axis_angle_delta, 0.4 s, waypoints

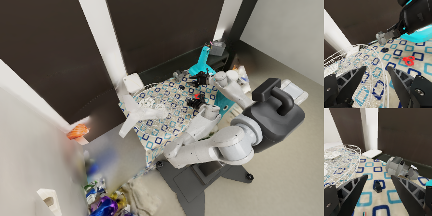R 542 -133 111, 81 41 -43, 45 -89 0, 56. L 395 -8 122, 82 -25 -51, -43 -86 -27, 51. Camera 15 542 996, 43 -33 -84, -61 -79 0

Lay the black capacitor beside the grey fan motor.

right position: 0.0 0.0 0.0; rotation: -0.47 0.19 0.87 0.1; gripper: 5.7
left position: 0.6 -0.2 3.5; rotation: -0.46 -0.89 0.02 0.9; gripper: 5.2
